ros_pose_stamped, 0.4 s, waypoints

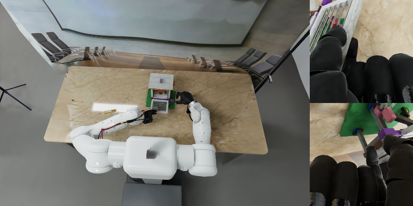R 498 -148 122, 10 86 -50, -99 12 2, 20, tips 10 -130 186, 12 -160 187, -3 -130 114, 11 -124 105, 25 -126 96. L 401 1 119, 66 -74 -9, -13 0 -99, 9, tips -6 147 196, -9 153 183, -25 138 99, -4 131 97, 12 130 94. Camera -166 -34 1308, 47 3 -88, 5 -100 -1
right_pose: {position: {x: 0.4980, y: -0.1479, z: 0.1221}, orientation: {x: -0.572, y: 0.651, z: 0.336, w: 0.369}}
right_gripper: {position: 0.0199}
right_thumb: {thumb_x: 0.0101, thumb_y: -0.1305, thumb_z: 0.1862}
right_index: {index_x: 0.0118, index_y: -0.1604, index_z: 0.1865}
right_middle: {middle_x: -0.0034, middle_y: -0.1303, middle_z: 0.1141}
right_ring: {ring_x: 0.0111, ring_y: -0.1239, ring_z: 0.1052}
right_little: {little_x: 0.0250, little_y: -0.1265, little_z: 0.0965}
left_pose: {position: {x: 0.4011, y: 0.0005, z: 0.1194}, orientation: {x: -0.297, y: 0.675, z: -0.642, w: 0.209}}
left_gripper: {position: 0.0089}
left_thumb: {thumb_x: -0.0062, thumb_y: 0.1468, thumb_z: 0.1961}
left_index: {index_x: -0.0093, index_y: 0.1532, index_z: 0.1826}
left_middle: {middle_x: -0.0247, middle_y: 0.1382, middle_z: 0.0988}
left_ring: {ring_x: -0.0038, ring_y: 0.1305, ring_z: 0.0974}
left_little: {little_x: 0.0117, little_y: 0.1296, little_z: 0.0937}

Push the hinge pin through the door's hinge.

right_pose: {position: {x: 0.4979, y: -0.1494, z: 0.1230}, orientation: {x: -0.572, y: 0.651, z: 0.335, w: 0.369}}
right_gripper: {position: 0.0228}
right_thumb: {thumb_x: 0.0104, thumb_y: -0.1307, thumb_z: 0.1860}
right_index: {index_x: 0.0119, index_y: -0.1600, index_z: 0.1863}
right_little: {little_x: 0.0249, little_y: -0.1265, little_z: 0.0964}
left_pose: {position: {x: 0.3974, y: 0.0007, z: 0.1076}, orientation: {x: -0.268, y: 0.662, z: -0.659, w: 0.237}}
left_gripper: {position: 0.0114}
left_thumb: {thumb_x: -0.0064, thumb_y: 0.1464, thumb_z: 0.1962}
left_index: {index_x: -0.0094, index_y: 0.1533, index_z: 0.1827}
